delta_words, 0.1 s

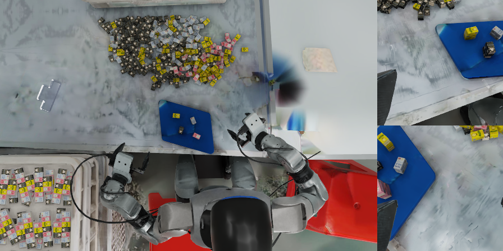R 179 950 60, -54 68 50, 76 14 64, 82. L -174 905 -34, 31 57 76, 93 -3 -36, 82. Camera 1097, 0 100 5, 100 0 0

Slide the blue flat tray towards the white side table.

R left 2 down 28 near 26 tipnear 5 ccw 2 tipright 8
